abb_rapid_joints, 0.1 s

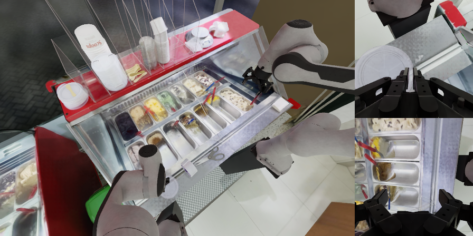R joints -1 -40 1 -153 0 112 44, 331 -385 309, -1 0 -100, -100 -2 1, 85. L joints -33 -14 11 -167 7 131 137, 218 300 90, -33 20 -92, 51 86 0, 7. Camera 172 211 888, 37 -25 -90, -57 -82 0
T_ROB_R: MoveAbsJ [-0.6,-40.2,0.5,-152.6,0.3,111.9,43.9], vmax, fine, tool0;
T_ROB_R: g_MoveTo 84.9;
T_ROB_L: MoveAbsJ [-32.9,-14.2,10.7,-167.3,7.3,130.6,136.7], vmax, fine, tool0;
T_ROB_L: g_MoveTo 7.5;

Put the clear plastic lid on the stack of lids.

T_ROB_L: MoveAbsJ [-29.2,-15.5,13.5,-162.5,4.3,124.6,132.7], vmax, fine, tool0;
T_ROB_L: g_MoveTo 0.5;
